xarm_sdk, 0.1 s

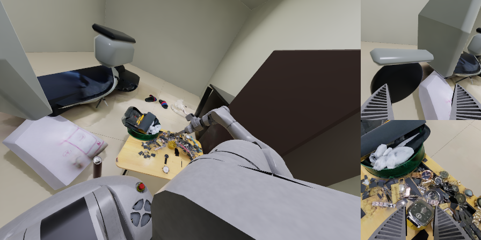R 295 -627 138, 41 4 -91, 2 -100 -4, 51. L 347 259 234, 94 -3 -34, 9 -94 32, 119. Base. Head -52 45. Camera 38 -29 653, 39 -77 -51, -66 -62 43
right.set_servo_cartesian([295.2, -627.3, 137.6, -177.7, -24.5, 0.0])
right.set_gripper_position(361)
left.set_servo_cartesian([346.8, 259.3, 233.7, 137.5, -62.2, 44.4])
left.set_gripper_position(845)
base.move(0.0, 0.0, 0.0)
head.move(-51.7, 45.4)

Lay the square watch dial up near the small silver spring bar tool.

right.set_servo_cartesian([248.6, -607.6, 136.6, -177.4, -22.3, 1.9])
right.set_gripper_position(338)
left.set_servo_cartesian([346.8, 259.3, 233.6, 137.6, -62.1, 44.4])
left.set_gripper_position(844)
